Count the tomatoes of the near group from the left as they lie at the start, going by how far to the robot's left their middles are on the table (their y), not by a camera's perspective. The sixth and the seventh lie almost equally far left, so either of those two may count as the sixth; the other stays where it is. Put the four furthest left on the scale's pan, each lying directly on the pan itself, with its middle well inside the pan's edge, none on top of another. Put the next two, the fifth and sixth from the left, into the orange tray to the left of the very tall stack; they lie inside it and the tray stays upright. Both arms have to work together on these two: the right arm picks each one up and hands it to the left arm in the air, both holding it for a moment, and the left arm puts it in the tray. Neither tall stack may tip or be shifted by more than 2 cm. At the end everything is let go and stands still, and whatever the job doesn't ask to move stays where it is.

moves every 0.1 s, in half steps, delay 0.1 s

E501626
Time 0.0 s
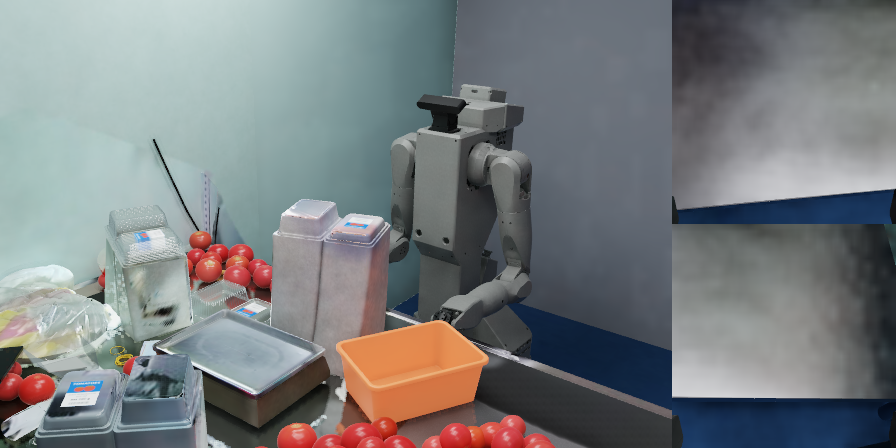C520 R462789779442561446426487566089e570759885 L563787683449560438429511569089e662759799 E500532

E500625
L496500501 E500585
E500522
hold
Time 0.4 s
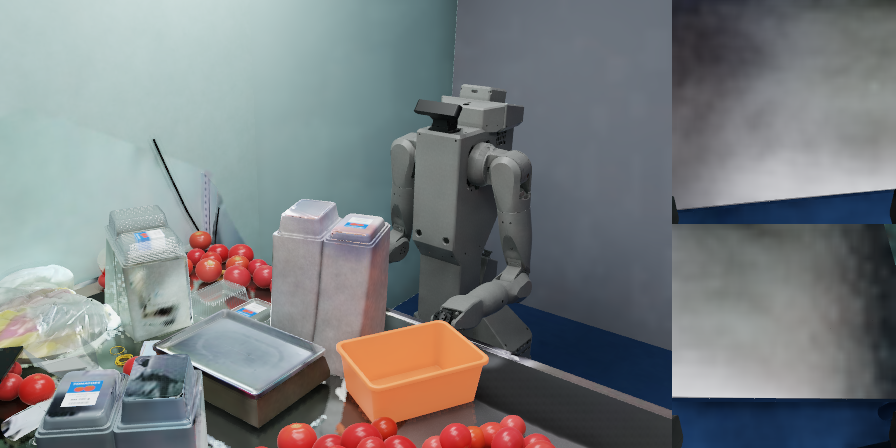C520 R462789779442561446426487566089e570759885 L563787683449560438429511569089e662759799 E500554

hold
R520466519501496499500 L522466524501496501500
R542430540503492494500 L546430545501490501500
R551404548504488496500 L558406552500486503500
R549406548504488496500 L555414555504486502500
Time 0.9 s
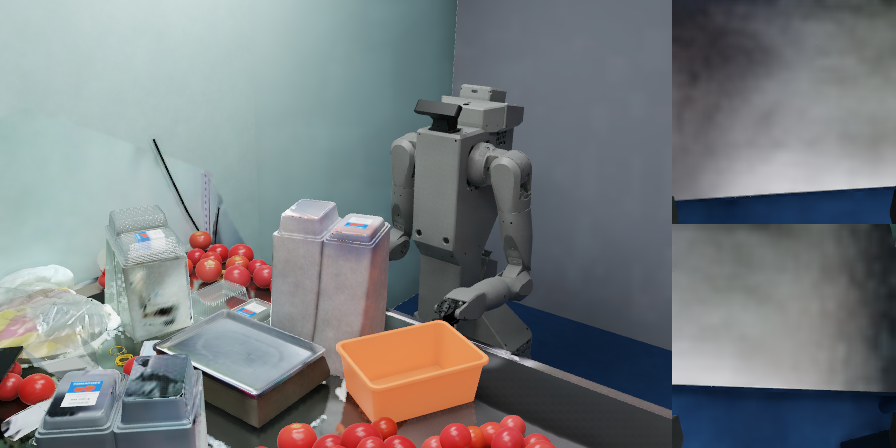C520 R467781783445563445423488563089e570758891 L569777687452559435426511566089e664759804 E500554

R546402536504486496500 L553406544504486502500
R547396531503486494500 L554396529503484503500
R542392519506484495500 L553396517498484507500
R529426517507488496500e289384654 L529432508503490503500
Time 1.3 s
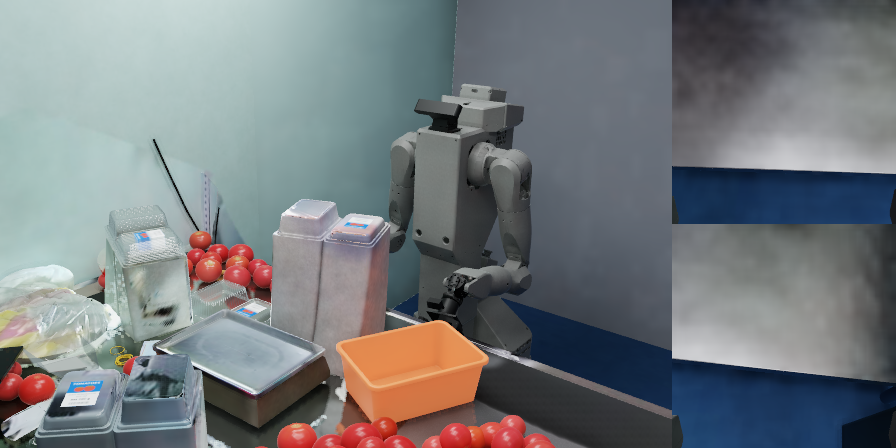C520 R475764788452565442418491557089e566755903 L580759694458559432419509558089e666758813 E500554

R540404520510484493500e259370651 L532426506506490500500e678460325
R552386515513480491500e226356638 L538406495507486499500e696466273
R563368510516476488500e201340617 L559368482504482499500e701462242
R558380510516478488500e226338600 L562374482503482494500e674456266
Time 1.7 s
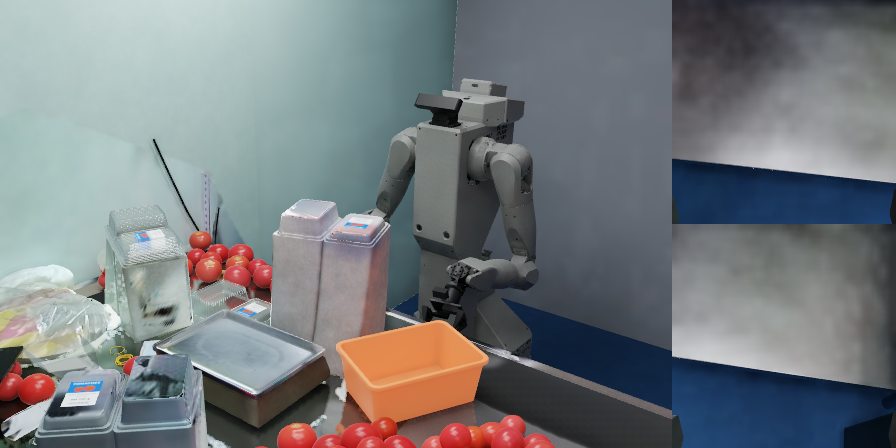C520 R478755788454565440416491554089e552745914 L581753695459559431416505554089e671753812 E500554

R563348504519474488500e213308577 L565348479506480495500e644446275
R556368508520478490500e239310567 L553372490507486493500e615448312
R561350504522474488500e251290545 L563358478503484497500e589436349
R553374511520478490500e286280543 L550384484506486492500e562430393
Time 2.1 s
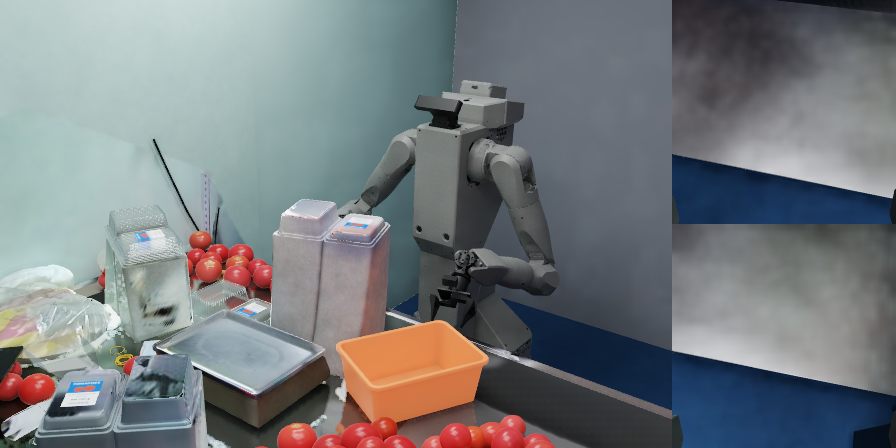C520 R482744785461567437412494548089e530734921 L588739691464559428411503546089e685750792 E500554

R555356504522476488500e308278520 L549376474499488499500e537424431
R541382509520482492500e340284521 L529410476499492499500
R528414513517486495500e373300521 L512456489502494496500
R527406503514486495500e395324503 L509452495504494502500
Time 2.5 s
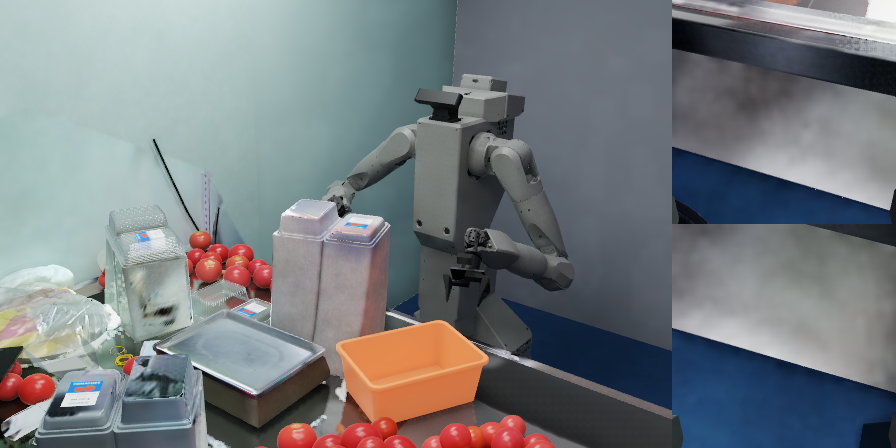C520 R488729783470571437408496539089e512714923 L596721686471559424408505539089e692740780 E500554

R515432505511490498500e426348502 L513454494506492497500
R516408488509488498500e443374484 L531422475498488504500
R503424489504492499500 L513444488506492497500
R507402475500492500500 L528424474500490503500
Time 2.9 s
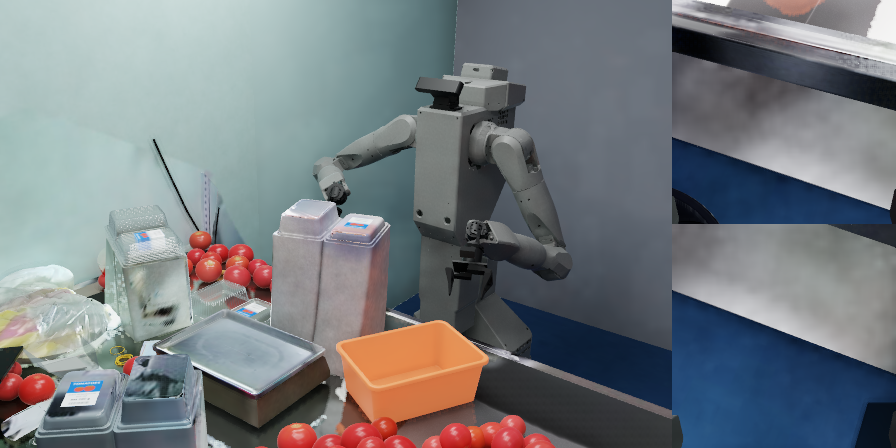C520 R494722784477578441405497533089e499692924 L599715685474560425407504536089e690732783 E500554

R513438485500494497500e478414488 L516446488503492500500
R516468491e479408498 L510464493506492497500
R505436487501494499500 L516446488503494500500
R491432490 L513450488507492499500
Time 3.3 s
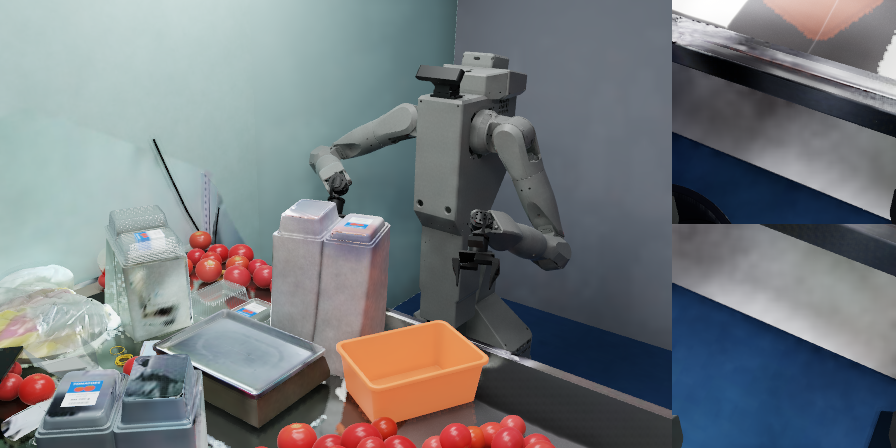C520 R498711781483578440404500527089e495678920 L603706681478561424405503530089e688722785 E500554

R513410475501492499500e476416473 L529422476498490504500
R515438481500494497500e475410482 L518442487504490499500
R524418478503490494500e472408472 L527428479500492503500
R498422483 L515446487503494500500
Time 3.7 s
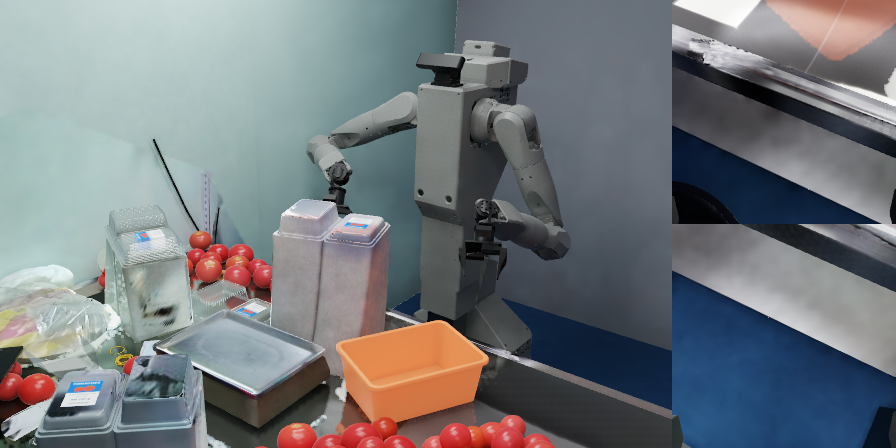C520 R501702778488580441403501522089e493666918 L607696678481561423403501525089e687713786 E500554

R489444485 L509462492506494497500
R512442486501494499500e484422482 L519444483500492500500
R522460494506494495500e482416484 L515450489504492499500
R522412474502492496500e473412468 L528424477500492503500
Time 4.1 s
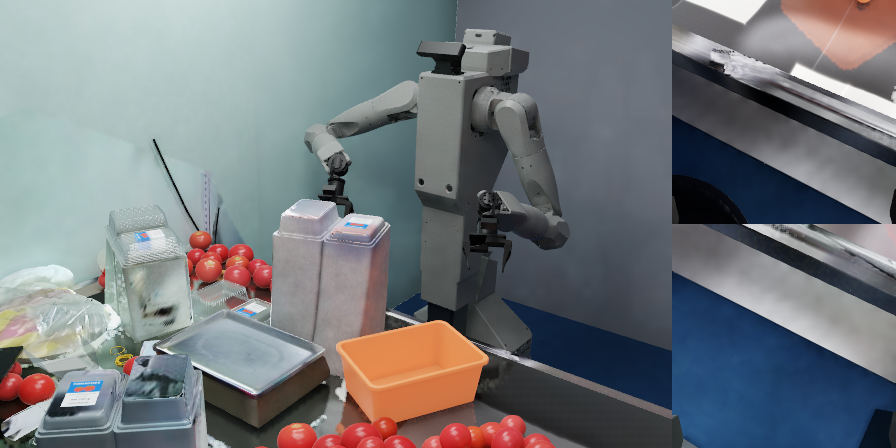C520 R502694777489581442402502520089e491654915 L610689675485562423402501521089e685704787 E500554

R500414476 L518440484504492499500
R510404472500492500500 L528422474500492503500
R515444487501494499500 L516444485506492497500
R532428479503492494500e482418468 L528426477500492503500
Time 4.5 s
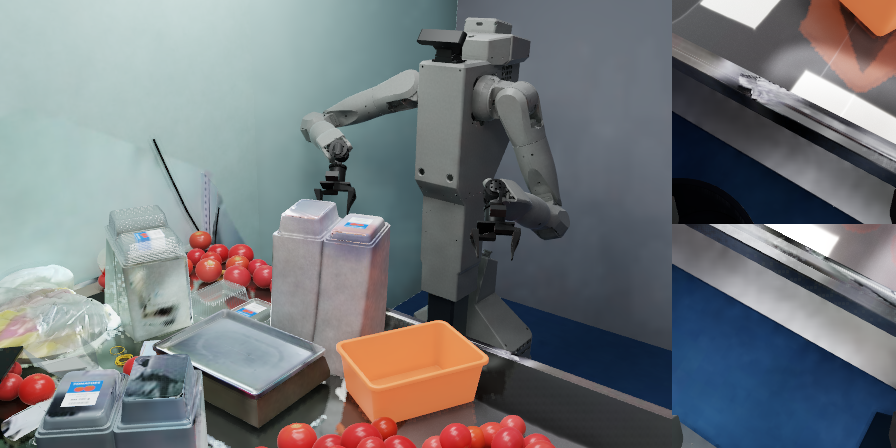C520 R504680773492581442401502516089e487641911 L615678671488562422401500516089e684694787 E500554

R515442484e480408478 L519444485506492497500
R520410474503492497500e475404463 L528424477500492503500
R501418475 L518444484503494500500
R495446483 L510462491506496497500
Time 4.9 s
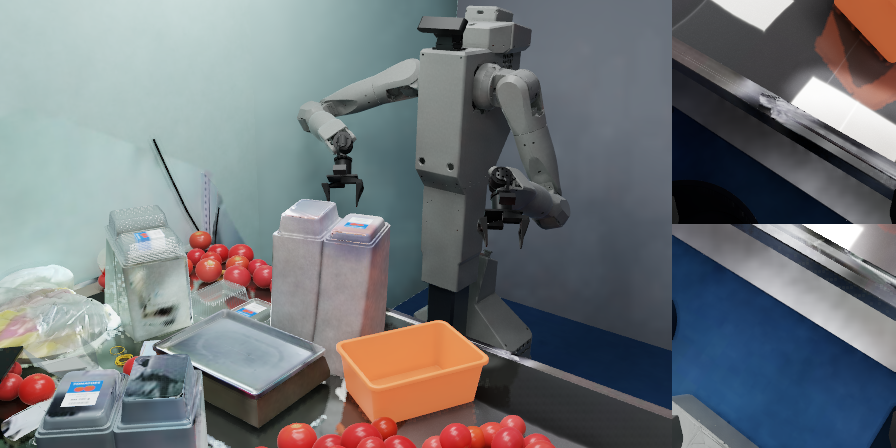C520 R510672770498583444401506511089e485630907 L620668667491562422401499511089e683685786 E500554

R497486497 L500484500507498496500
R507502505e497468500 L497490503
R504496499e494478497 L499494501
R497490497
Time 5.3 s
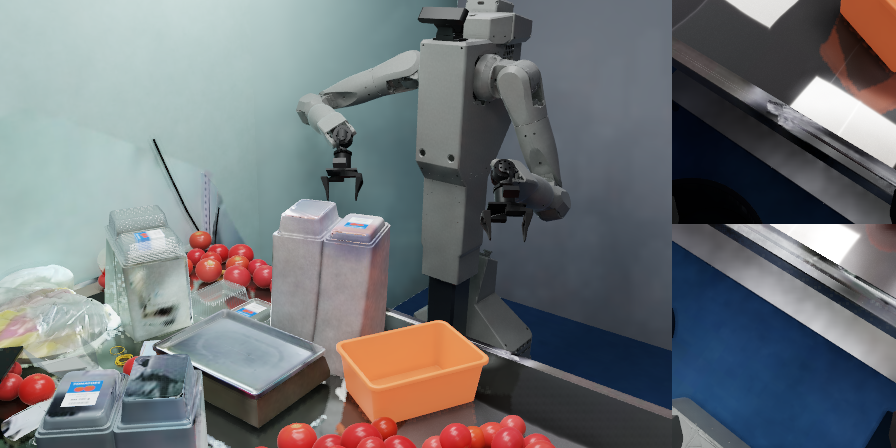C520 R510669770498583444401505510089e484623905 L620664666492563423401500510089e683678786 E500554

R492488494
R496494498
R497496500
R497496500
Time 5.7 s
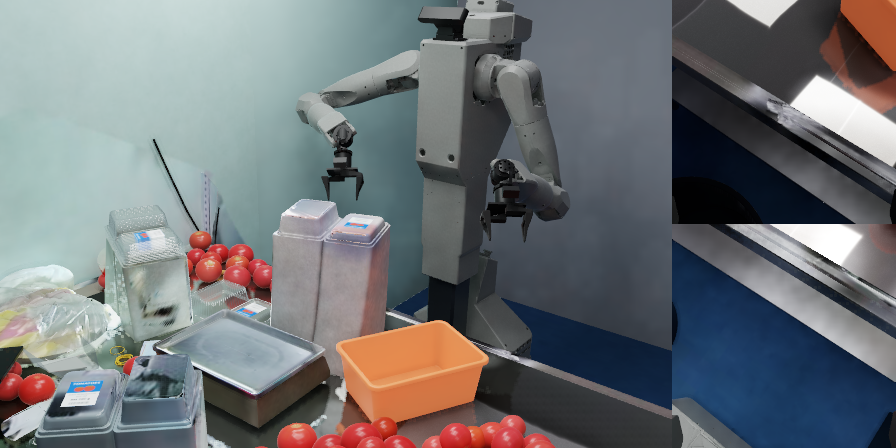C520 R510668769498583444401505510089e484622904 L620664667492563423401500510089e682678786 E500554

R497496500
R497496500 L500496500
R499496499
L500496500
L499496501
L500496500
hold
L500496500
L500496500
hold
L500496500
hold
hold
L500496500
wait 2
L500496500
L500498500500500500500 B505500501
B510501502
B515501501
B518501501
B520502501
L500496500 B520502501
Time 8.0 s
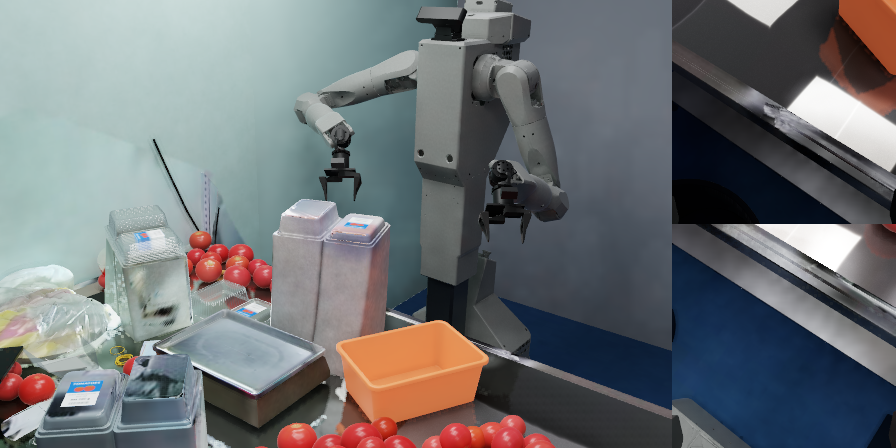C520 R508668767498583444401505510089e482622903 L619664665492563423400500510089e681678784 E500554

L500496500 B520502501
B520502501
L500496500 B520502501
B520502501
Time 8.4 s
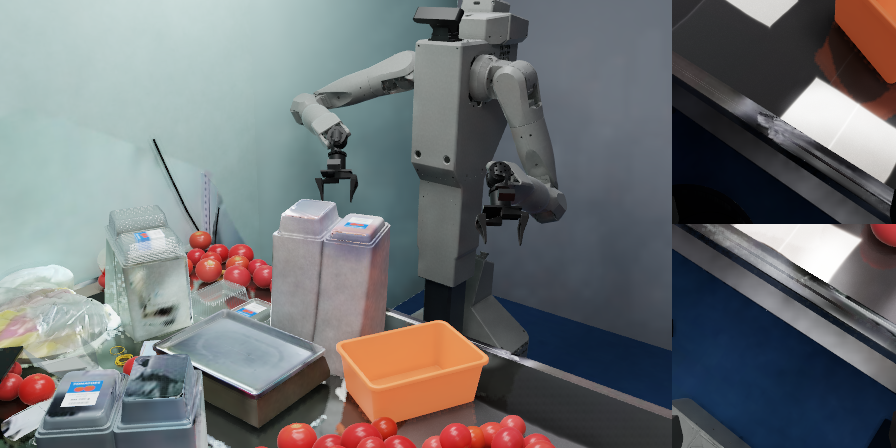C520 R505668762498583444401505510089e478622898 L616664660492563423400500510089e677678780 E500554

B520503501
B520503501
B520503501
B520502501
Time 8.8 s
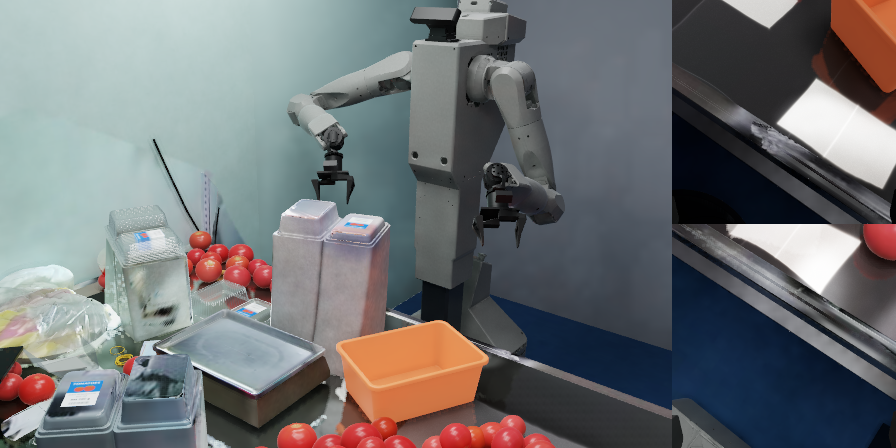C520 R502668759499583444401505510089e476622894 L613664657492563423400500510089e675678777 E500554

B521502501
B521502501
B521502501
B520502501
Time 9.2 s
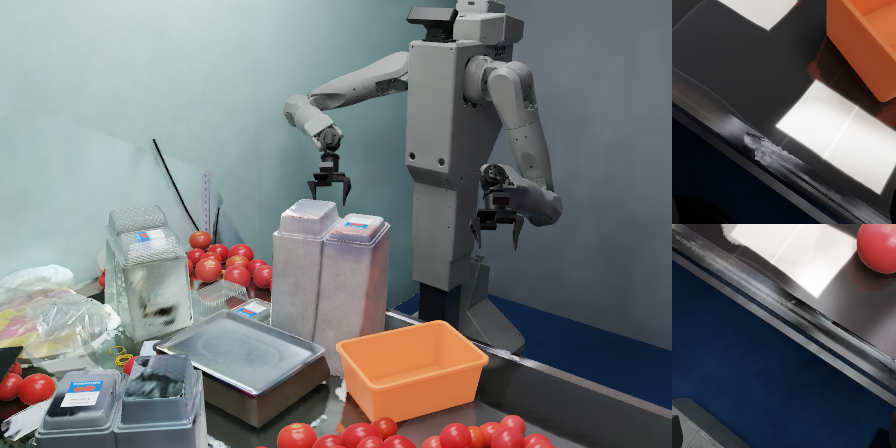C520 R499668755499583444401505510089e472622890 L611664653493563423400500509089e672678773 E500554

B520502501
B520502501
B520502501
B520502501
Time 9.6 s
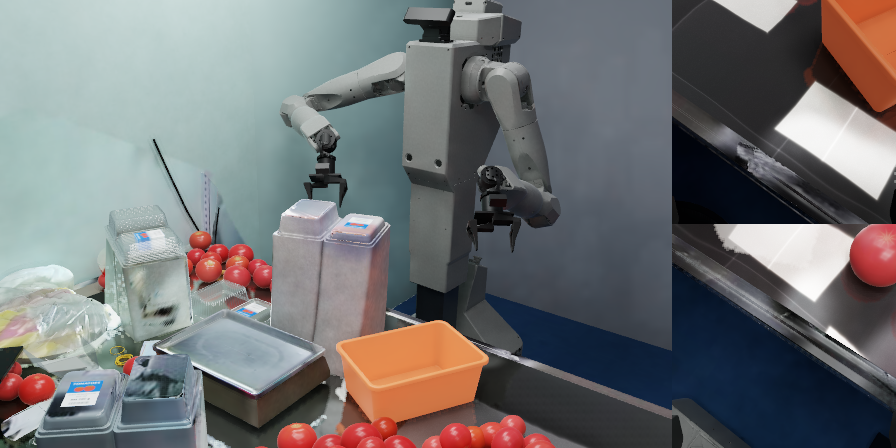C520 R496668750499583444401505510089e469622885 L607664648493563423400500509089e668678769 E500554

B520502501
B520502501
B520503501
B520503501
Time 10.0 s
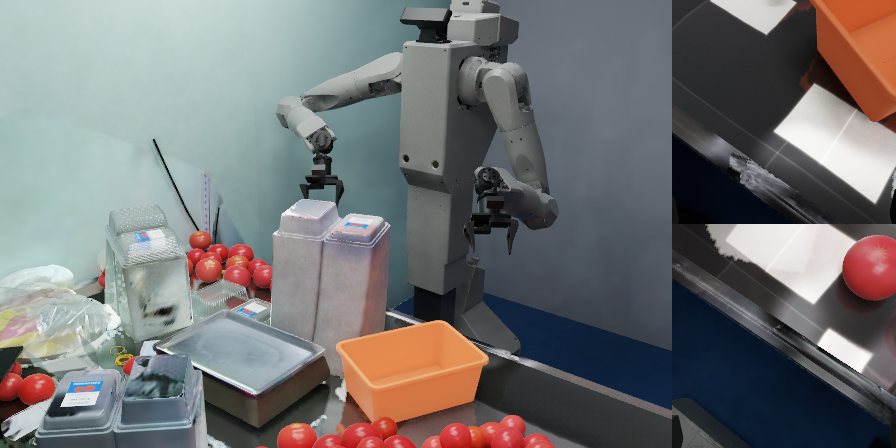C520 R493668746499583444401505510089e466622881 L605664645493563423400500509089e665678765 E500554

B520503501
B521502501
B521502501
B521502501
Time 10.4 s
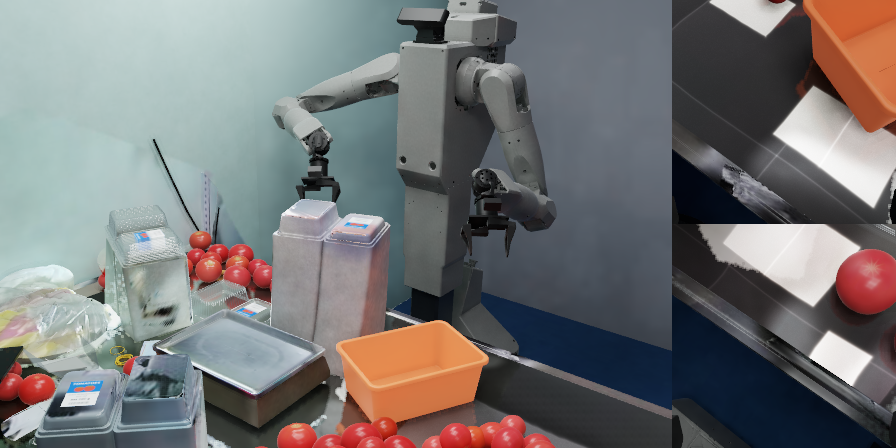C520 R490668742499583444401505509089e463622877 L602664640493563423400500509089e663678761 E500554

B520502501
B520502501
B520502501
B520502501
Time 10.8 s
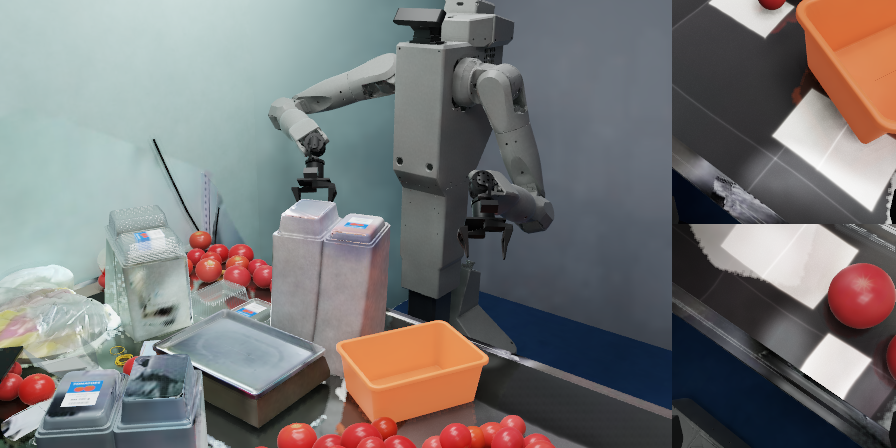C520 R487668737499583444401505509089e459622873 L599664636493563423400500509089e659678757 E500554

B520502501
B520502501
B520502501
B520502502
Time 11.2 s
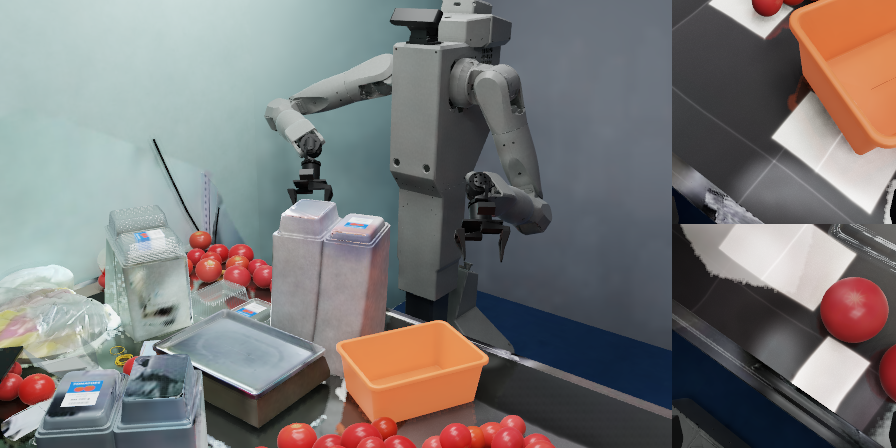C520 R485668734499583444401505509089e457622869 L597664633493563423400500508089e657678754 E500554

B520503501
B520503501
B520503501
B521502501
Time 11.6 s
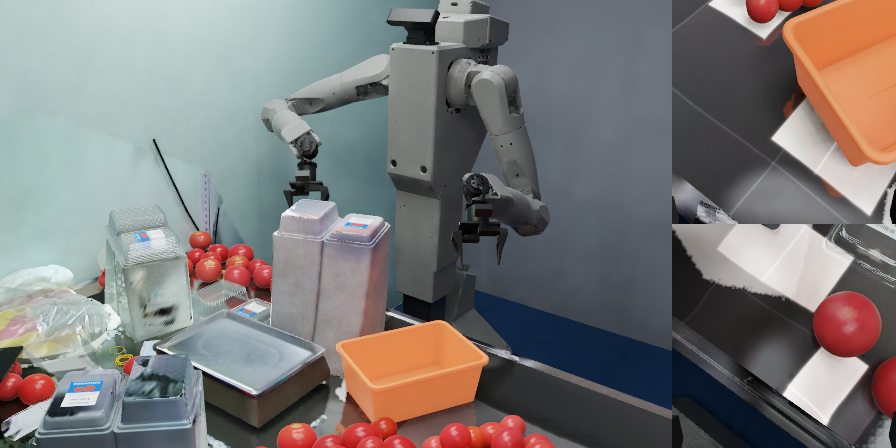C520 R482668730499583444401505509089e453622865 L594664629493563423400500508089e654678750 E500554

B521502501
B521502501
B520502501
B520502501
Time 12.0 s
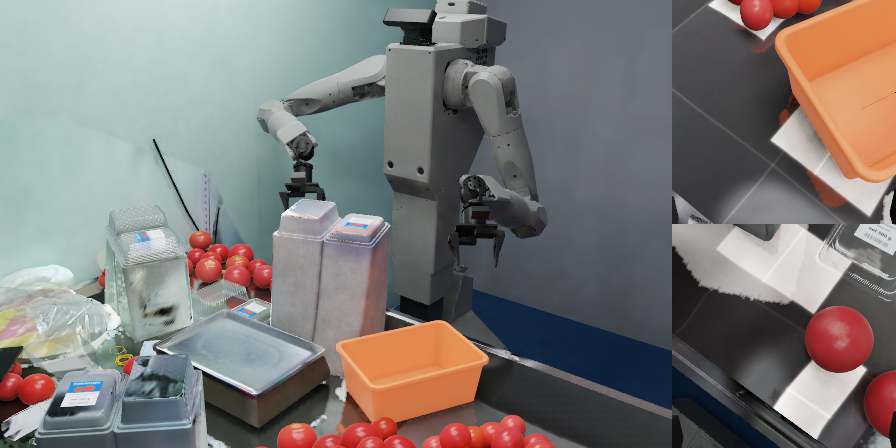C520 R479668725499583444401505509089e450622860 L591664624494563423400500508089e651678745 E500554

B520502501
B520502501
B520502501
B520502501
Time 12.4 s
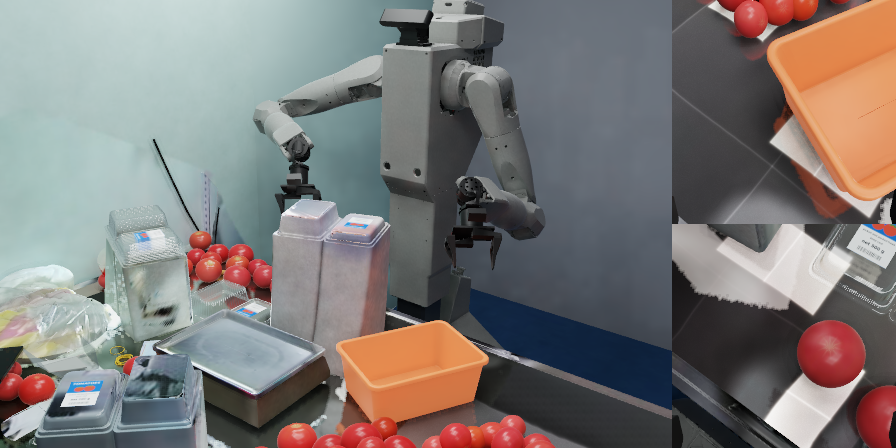C520 R476668721499583444400505508089e447622856 L589664621494563423400500508089e648678742 E500554

B520502502
B520502502
B520502501
B521503501
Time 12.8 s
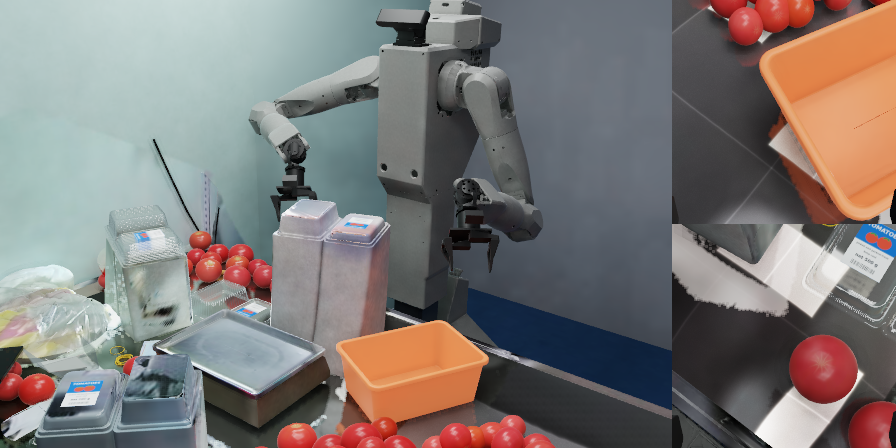C520 R473668716500583444400505508089e444622851 L586664617494563423400500508089e645678738 E500554

B521503501
B521503501
B520502501
B520502501
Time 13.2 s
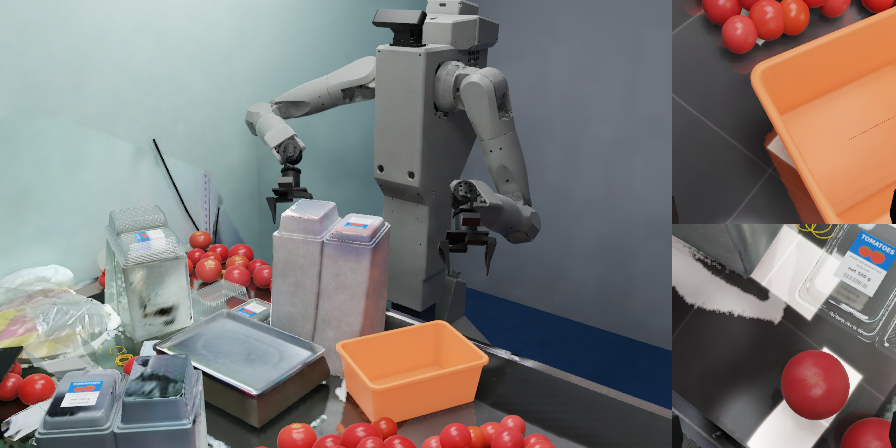C520 R470668712500583444400505508089e440622847 L583664612494563423400500507089e642678734 E500554

B520502501
B520502501
B520502501
B520502501
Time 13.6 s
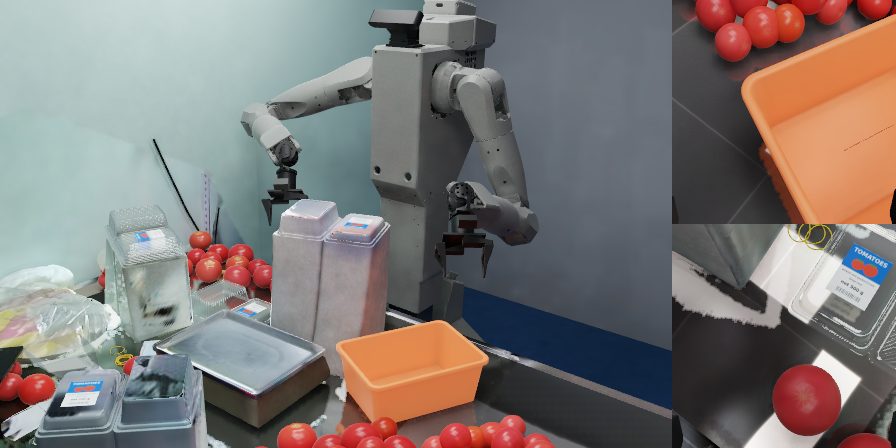C520 R467668708500583444400505508089e437622843 L581664608494563423400500507089e639678730 E500554

B520502501
B520502501
B520502501
B521502501
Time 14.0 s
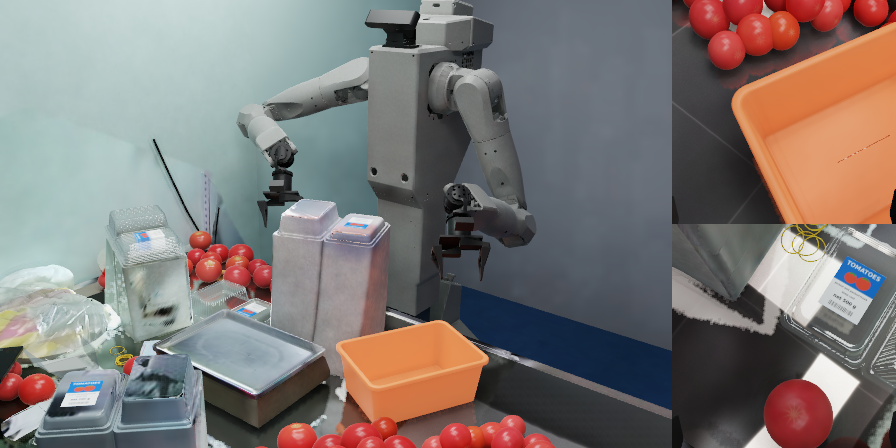C520 R464668704500583444400505508089e434622839 L578664605494563423400500507089e636678726 E500554

B521502501
B521502501
B520503501
B520503501
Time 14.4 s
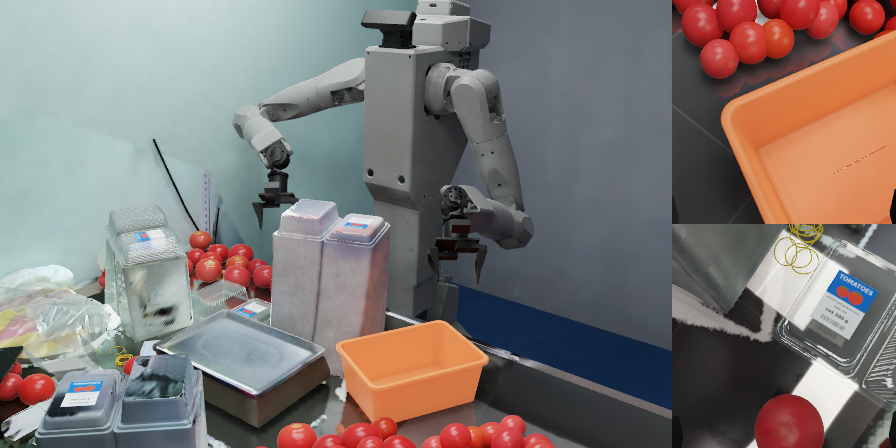C520 R461668699500583444400505507089e431622834 L575664600495563423400500507089e633678722 E500554

B520503501
B520502501
B520502501
B520502501
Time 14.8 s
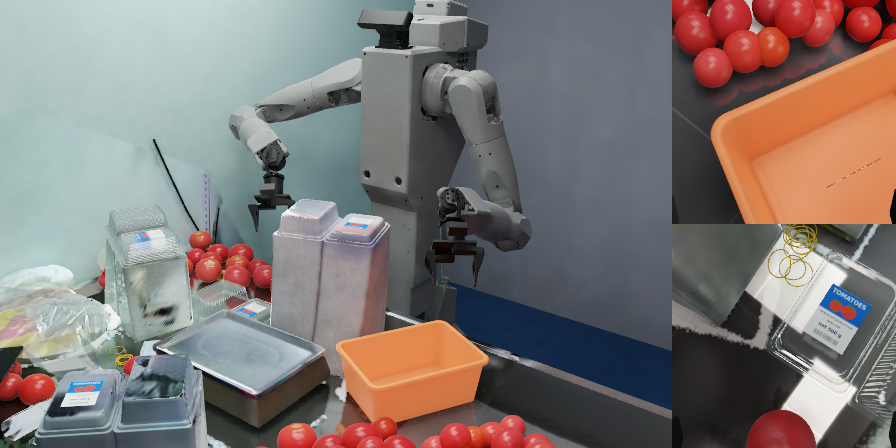C520 R459668695500583444400505507089e428622830 L573664596495563423400500507089e631678718 E500554

B520502501
B520502501
B520502501
B521502501
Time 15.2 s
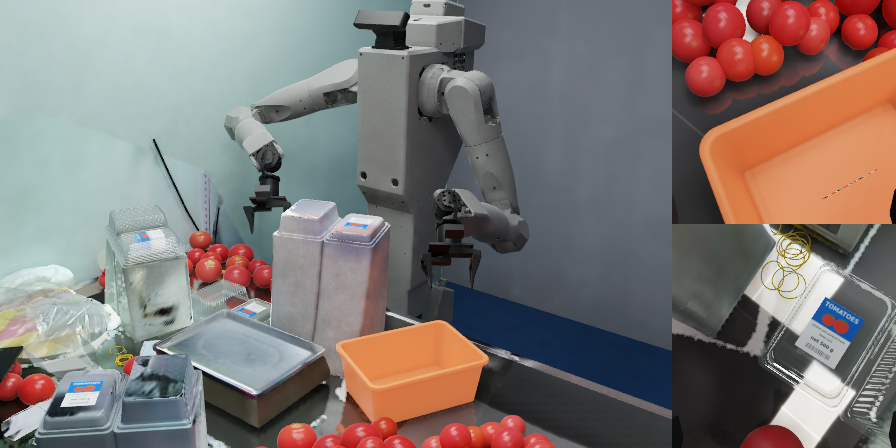C520 R456668691500583444400505507089e425622826 L570664592495563423400500507089e628678714 E500554

B521502501
B521502501
B520502501
B520502501
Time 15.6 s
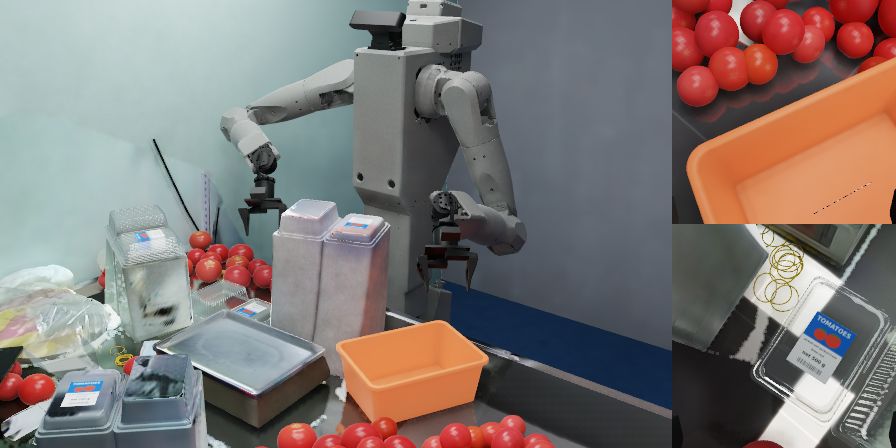C520 R453668687500583444400505507089e422622822 L568664589495563423400500506089e625678711 E500554

B520502501
B520502501
B520502501
B520503501
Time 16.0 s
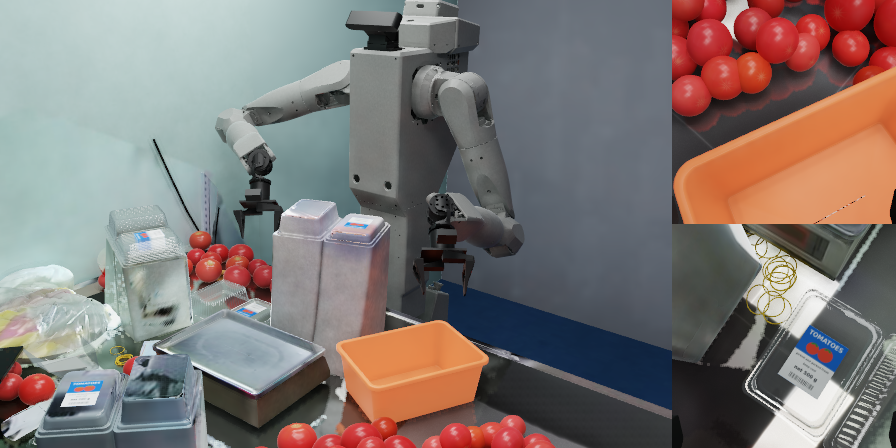C520 R450668682500583444400505507089e419622817 L565664584495563423400500506089e622678706 E500554

B520503501
B520503501
B521502501
B521502501
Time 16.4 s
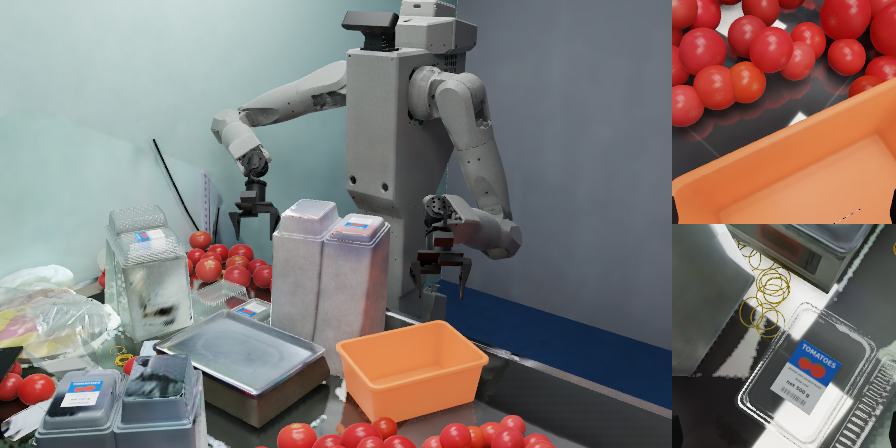C520 R448668678501583444400505506089e416622813 L562664580495563423400500506089e619678702 E500554

B521502501
B520502501
B520502501
B515502501
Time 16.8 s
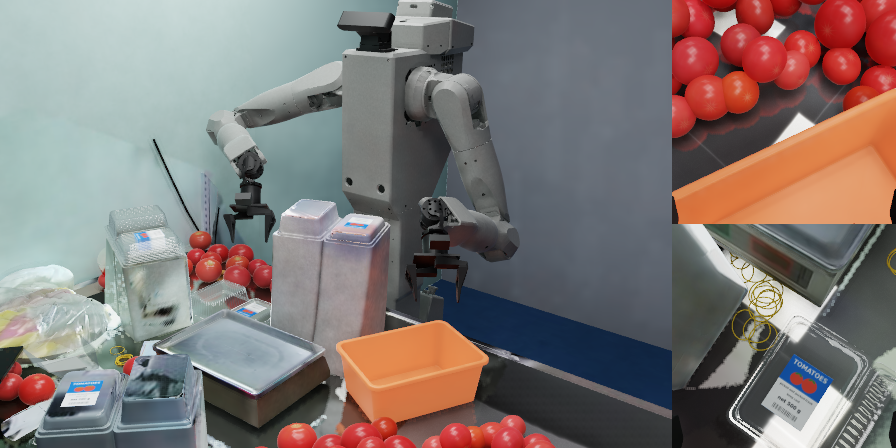C520 R445668674501583444400505506089e413622808 L559664576495563423400500506089e616678698 E500554

B510501501
B506501501
hold
hold
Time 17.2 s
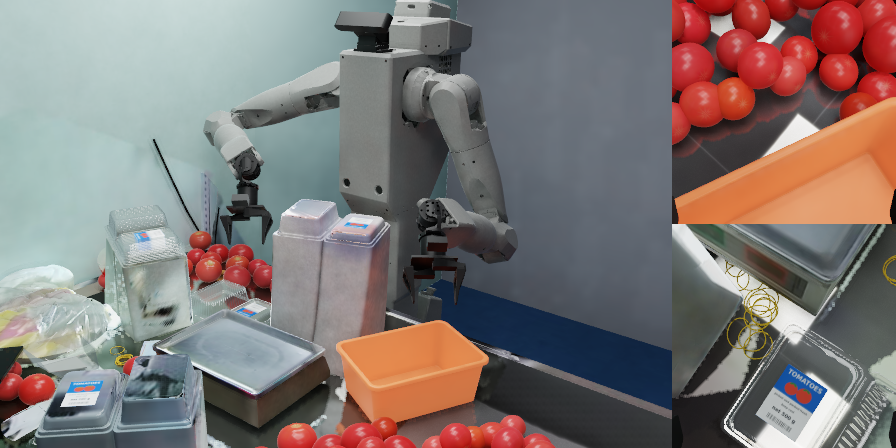C520 R443668671501583444400505506089e411622806 L558664574496563423400500506089e615678696 E500554

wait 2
R509510526500496503500
R518522553501490504500
R522530573502488506500
R515526555505492503500
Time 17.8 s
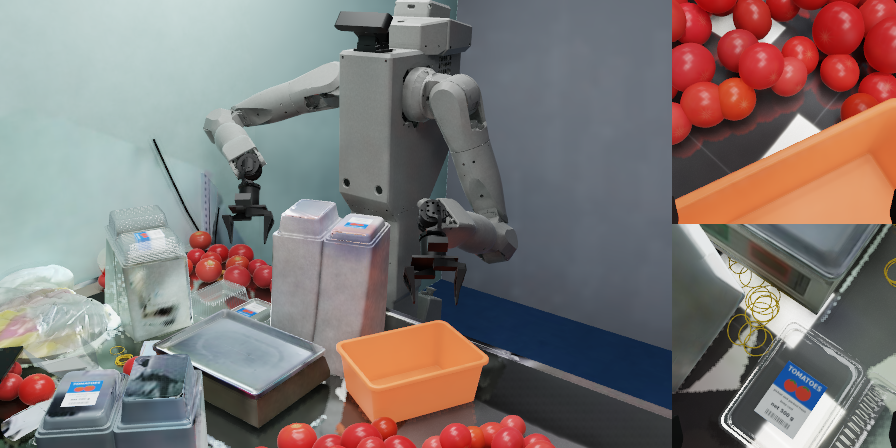C520 R445670675501582442400503502089e411620809 L558664574496563423400500505089e615678696 E500554

R514522551503492503500e497462537
R522522555501488504500e496458539
R519518567502484509500
R503506544501490507500
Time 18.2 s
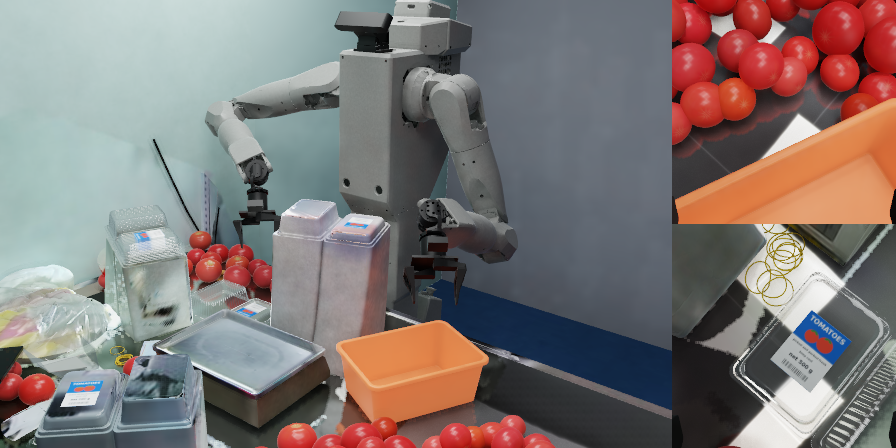C520 R450677686504583445400502495089e411615817 L558664574496563423400500505089e615678696 E500554

R511516548502490506500
R522524557502486506500
R530530571504484505500
R515520553504490505500
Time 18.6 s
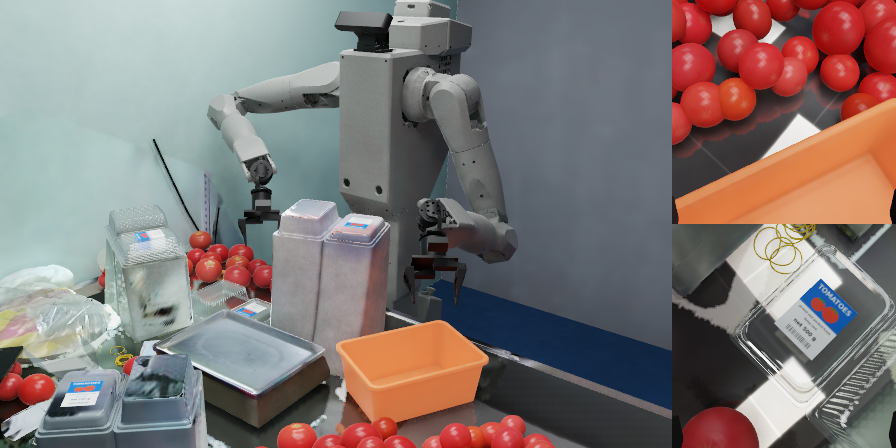C520 R452680696504584446401495485089e412610825 L558664574496563423400500505089e615678696 E500554

R512518549502490506500
R520522556502486506500
R528526568502484506500
R516522554504490505500
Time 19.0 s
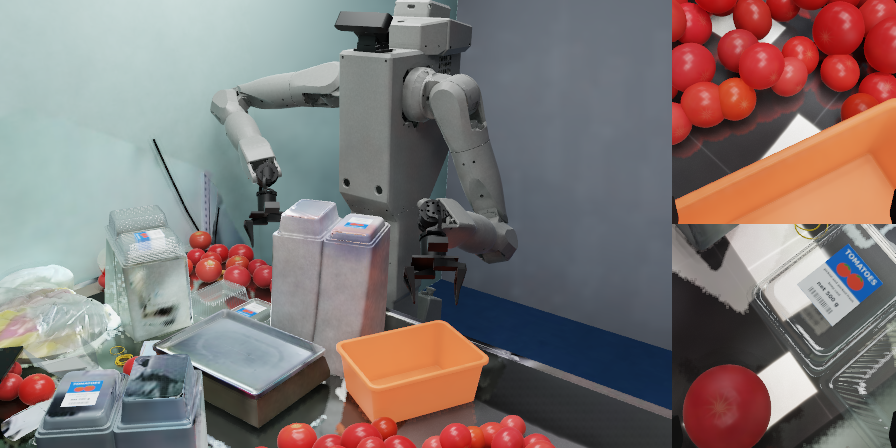C520 R455685706505585447403491476089e414606831 L558664574496563423400500505089e615678696 E500554

R514520548503492503500
R521524553501488504500
R527528561503486503500
R519524554504492502500
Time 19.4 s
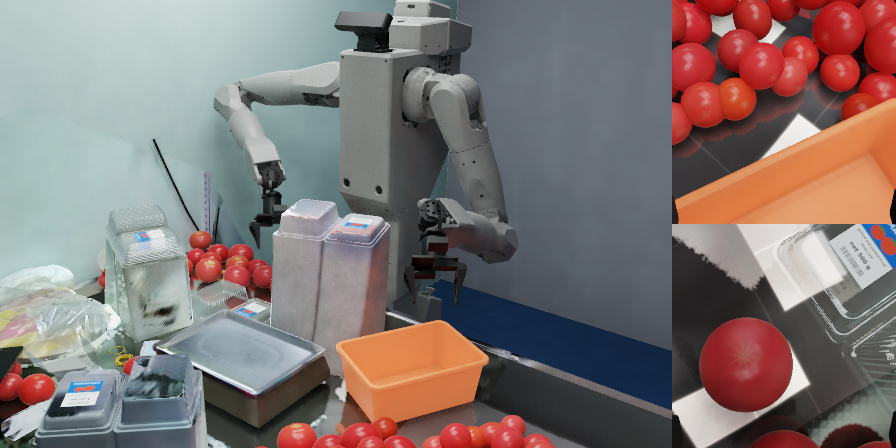C520 R459690716506585448406488468089e416603837 L558664574496563423400500505089e615678696 E500554

R511524520503496503500
R507526496500496503500
R511528488
R508526491500496500500
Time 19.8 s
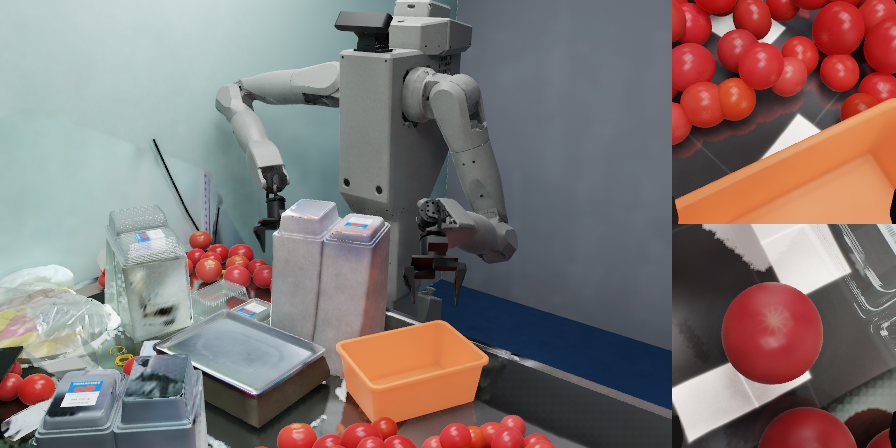C520 R461695721507586450407487465089e417602839 L558664574496563423400500505089e615678696 E500554

R507522496
R506516495
R506514498
R507514496500498500500
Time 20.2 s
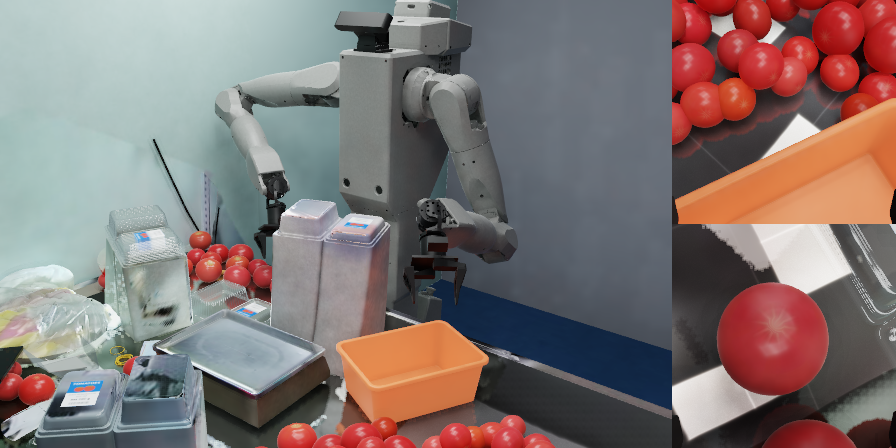C520 R461699720507586450408486464089e417606836 L558664574496563423400500505089e615678696 E500554

R506514498
R506512498501498502500
R504506499
R504500499
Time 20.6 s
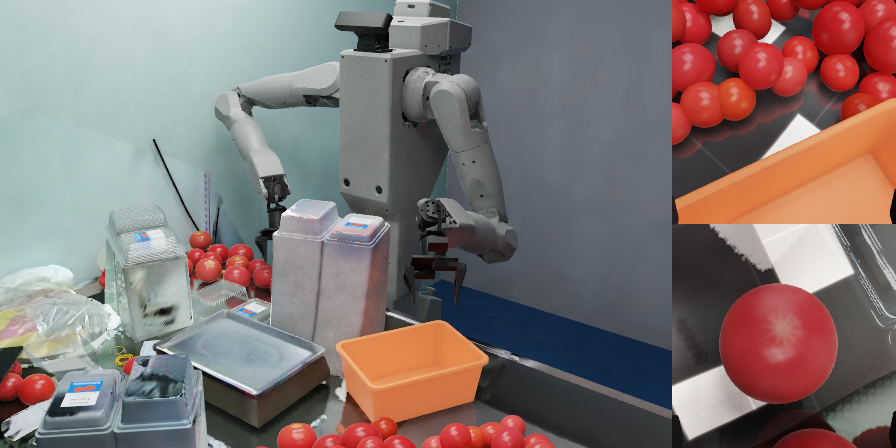C520 R462702719508586450408486463089e417608835 L558664574496563423400500505089e615678696 E500554

hold
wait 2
R504526486
R508548472
R513550471
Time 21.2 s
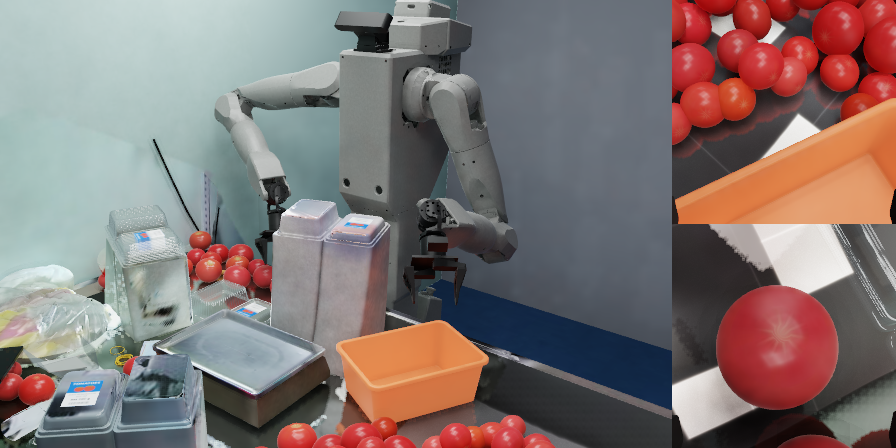C520 R462705717507587451408486463089e417610833 L558664574496563423400500505089e615678696 E500554

R517540473
R509532477
R503532479
R504526483
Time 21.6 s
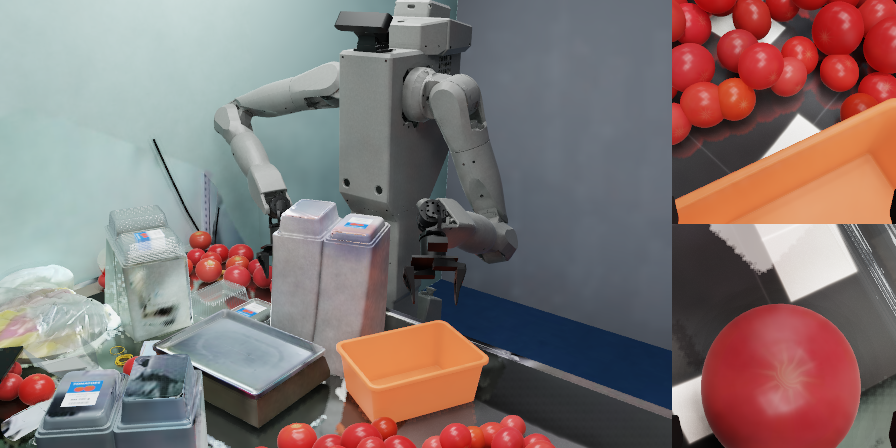C520 R463714713507587451408486462089e417618827 L558664574496563423400500505089e615678696 E500554

R507520486
R505514491
R504510492
R504510492
